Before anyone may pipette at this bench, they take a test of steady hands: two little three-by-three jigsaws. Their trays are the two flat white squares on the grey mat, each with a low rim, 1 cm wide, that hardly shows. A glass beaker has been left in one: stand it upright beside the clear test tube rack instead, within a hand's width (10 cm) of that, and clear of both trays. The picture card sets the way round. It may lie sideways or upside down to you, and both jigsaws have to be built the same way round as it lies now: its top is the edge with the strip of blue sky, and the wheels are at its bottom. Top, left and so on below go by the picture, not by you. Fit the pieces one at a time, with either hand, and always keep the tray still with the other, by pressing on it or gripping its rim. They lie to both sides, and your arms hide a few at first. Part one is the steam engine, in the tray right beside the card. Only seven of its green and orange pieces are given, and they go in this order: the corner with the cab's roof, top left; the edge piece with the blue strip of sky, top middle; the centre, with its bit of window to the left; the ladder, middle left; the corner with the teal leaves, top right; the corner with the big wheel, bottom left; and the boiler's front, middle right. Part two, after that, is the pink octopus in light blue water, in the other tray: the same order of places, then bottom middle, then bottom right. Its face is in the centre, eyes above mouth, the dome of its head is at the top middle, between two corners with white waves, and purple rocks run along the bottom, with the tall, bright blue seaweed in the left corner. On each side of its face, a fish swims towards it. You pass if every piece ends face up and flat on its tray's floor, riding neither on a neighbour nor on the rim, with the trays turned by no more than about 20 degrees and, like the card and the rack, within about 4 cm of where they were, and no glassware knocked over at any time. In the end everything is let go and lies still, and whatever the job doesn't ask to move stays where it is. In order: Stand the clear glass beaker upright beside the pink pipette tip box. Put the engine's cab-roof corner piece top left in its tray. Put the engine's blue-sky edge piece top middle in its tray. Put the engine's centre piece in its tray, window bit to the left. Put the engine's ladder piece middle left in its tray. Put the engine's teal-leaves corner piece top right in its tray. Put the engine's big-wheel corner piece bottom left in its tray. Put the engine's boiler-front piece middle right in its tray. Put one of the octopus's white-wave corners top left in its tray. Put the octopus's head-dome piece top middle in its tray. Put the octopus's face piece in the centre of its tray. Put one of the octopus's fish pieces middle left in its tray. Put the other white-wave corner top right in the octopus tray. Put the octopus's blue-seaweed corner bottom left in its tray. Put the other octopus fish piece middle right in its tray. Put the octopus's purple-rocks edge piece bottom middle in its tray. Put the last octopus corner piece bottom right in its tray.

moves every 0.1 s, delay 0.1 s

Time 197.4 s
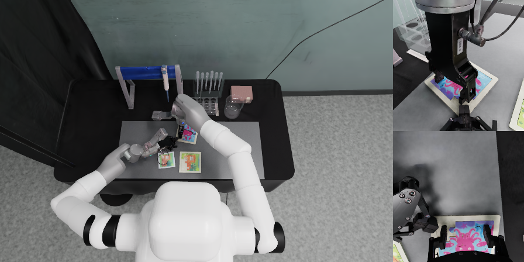C568 R480795369493600501518500598058e534703313 L474794359573546550556500417000e379729271

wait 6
R500498500
R500497500
R500498500500500500460
R500498502500500500460
R499498502500500500460
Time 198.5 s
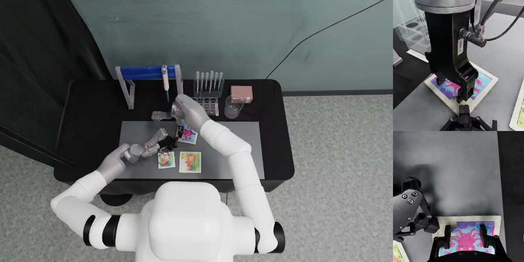C568 R479794369493600501518501598037e534703313 L474794359573546550556500417000e379729271

R500499505501501500472
R500499503500501500486
hold
R498503499
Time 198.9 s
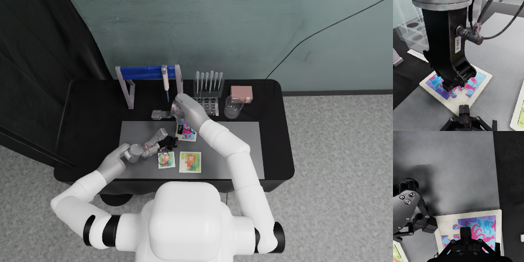C568 R480794370493600501518500598000e533704312 L474794359573547550556501417000e379729271

R499506499
R498506498
R498504498
R498503498
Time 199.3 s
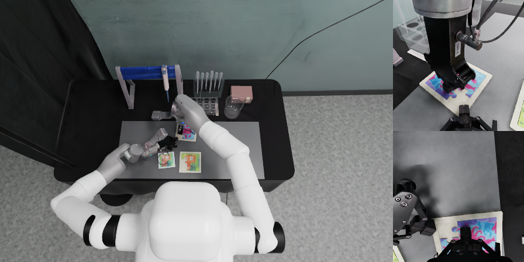C568 R480796370493600502518500598000e532706312 L474794359573547550556501417000e379729271

R499502499
R499501499499498500500
R499500499499496500500
R498500500499501500500
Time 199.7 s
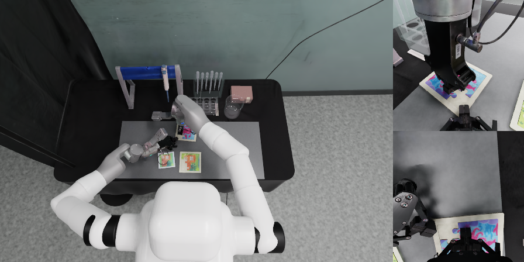C568 R480796370493600501516500599000e532708311 L474794359573547550556501417000e379729271

R498500500500507500500
R498501499499504500500
R498500499499498501500
hold
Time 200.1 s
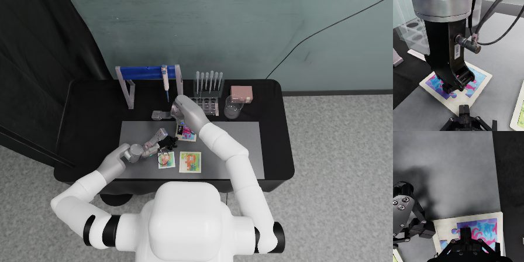C568 R479796370493600502519500598000e532709311 L474794359573547550556500417000e379729271

hold
hold
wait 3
R500497500
R500494500
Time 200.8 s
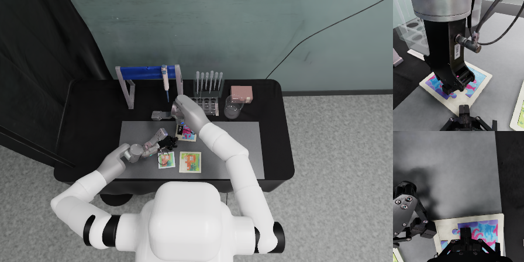C568 R479796370492600501518500598000e533709311 L474794359573547550556500417000e379729271

R514490497
R527487494
R522490498
R506495500
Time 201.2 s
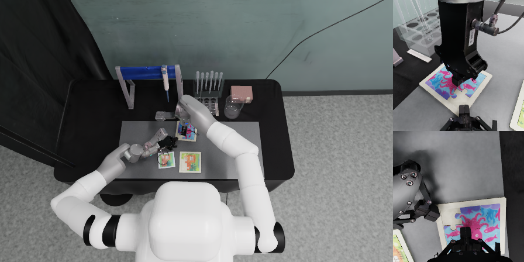C568 R485793368493600501519501598000e542708313 L474794359573547550556500417000e379729271

R499498500
R500498501
R500498501
R500498502
hold
